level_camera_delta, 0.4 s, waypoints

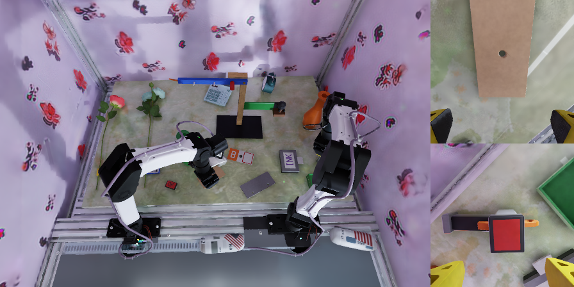R 425 810 461, 28 96 -5, -61 14 -78, 63. L -63 875 371, 1 100 1, 58 0 -82, 79. Camera 942, -2 86 51, 100 2 0

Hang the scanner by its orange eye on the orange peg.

R499502498499499501499 L500500500500500500501
